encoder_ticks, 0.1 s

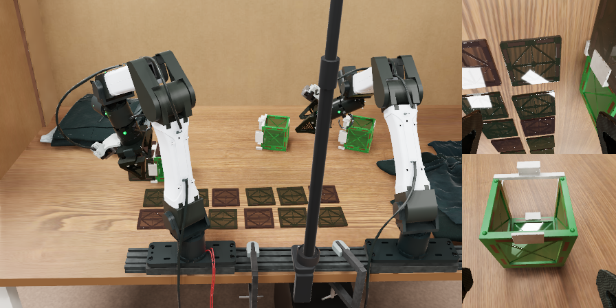R joints 7 134 99 -25 -52 -54, 507 -61 85, 21 82 -54, 97 -26 -1, 91. L joints 36 97 70 -69 15 -49, 246 381 111, 9 -27 -96, 99 -4 10, 86. Camera -862 171 862, 84 -1 -54, -1 -100 0
2130,3576,3171,1761,1452,1438,91,2460,3153,2847,1267,2217,1491,86

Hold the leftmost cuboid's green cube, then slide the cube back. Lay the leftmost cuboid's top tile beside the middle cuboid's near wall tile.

2138,3536,3157,1742,1448,1421,91,2405,3185,2935,1256,2165,1401,92
